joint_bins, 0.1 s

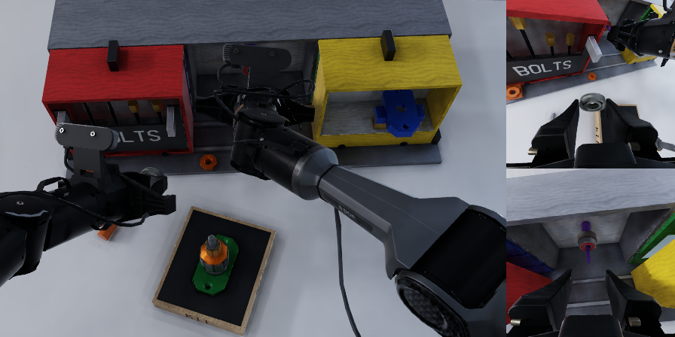R joints 47 126 -97 -52 38 83, 475 22 101, 76 3 -65, -2 -100 -8, 47. L joints -12 79 -34 -82 19 72, 321 161 115, 60 -41 -68, -29 -91 29, 38. Camera -9 17 755, 48 0 -88, 1 -100 0

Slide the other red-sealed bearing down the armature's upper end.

127 130 126 125 127 127 123 128 128 128 128 128 128 80
